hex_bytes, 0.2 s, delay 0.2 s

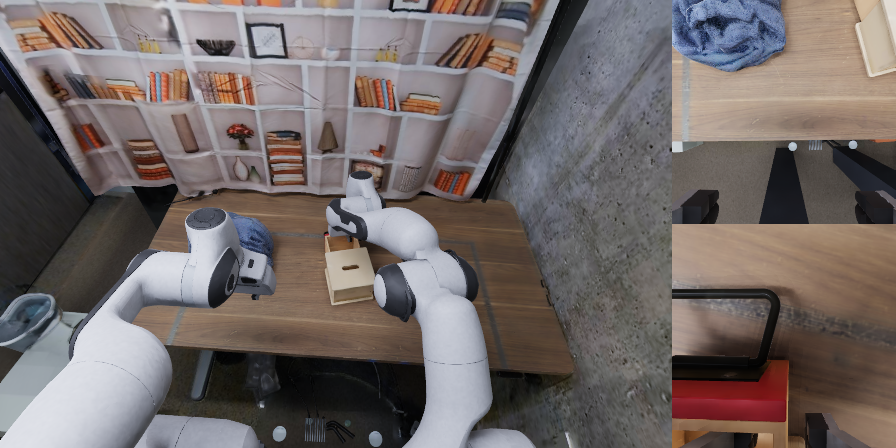R 100 996 772, 0 99 -12, 98 2 18, 28. L -220 754 406, 0 100 0, 100 0 -8, 78. Camera 1072, 2 76 64, 100 -3 0

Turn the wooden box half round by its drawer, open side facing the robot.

8008017FC8057FA7FDFFF800800800800800800013
